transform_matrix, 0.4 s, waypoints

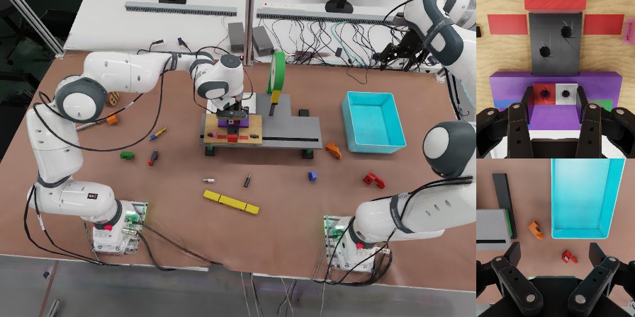R 549 -569 427, -8 -1 -100, 3 -100 0, 87. L 448 35 172, -2 -1 -100, -3 100 -1, 47. Camera -163 -22 1113, 41 2 -91, 7 -100 1
right matrix: 0.996 0.027 -0.082 0.549 0.026 -1.000 -0.006 -0.569 -0.082 0.004 -0.997 0.427; gripper: 0.087
left matrix: -0.999 -0.035 -0.018 0.448 -0.035 0.999 -0.008 0.035 0.018 -0.008 -1.000 0.172; gripper: 0.047

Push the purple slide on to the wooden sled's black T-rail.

right gripper: 0.088
left matrix: -0.999 -0.032 -0.023 0.437 -0.032 0.999 -0.002 0.036 0.023 -0.002 -1.000 0.174; gripper: 0.006
